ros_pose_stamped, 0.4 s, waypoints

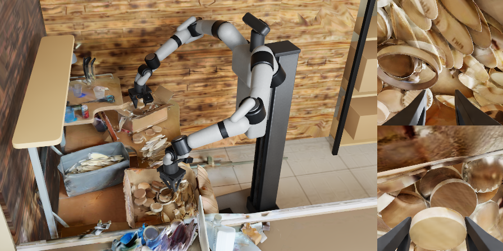R 435 -334 121, 4 -5 -100, 98 20 3, 48. L 461 279 94, -4 7 -100, -47 88 8, 27. Camera 838 1498 1267, -28 -78 -56, -94 34 0
right_pose: {position: {x: 0.4349, y: -0.3337, z: 0.1206}, orientation: {x: 0.631, y: 0.775, z: -0.006, w: 0.032}}
right_gripper: {position: 0.0483}
left_pose: {position: {x: 0.4613, y: 0.2792, z: 0.0944}, orientation: {x: 0.245, y: -0.969, z: -0.038, w: 0.013}}
left_gripper: {position: 0.0268}

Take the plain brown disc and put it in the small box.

right_pose: {position: {x: 0.4367, y: -0.3306, z: 0.1066}, orientation: {x: 0.626, y: 0.779, z: 0.000, w: 0.034}}
right_gripper: {position: 0.0047}
left_pose: {position: {x: 0.4619, y: 0.2791, z: 0.0946}, orientation: {x: 0.245, y: -0.969, z: -0.037, w: 0.013}}
left_gripper: {position: 0.0263}
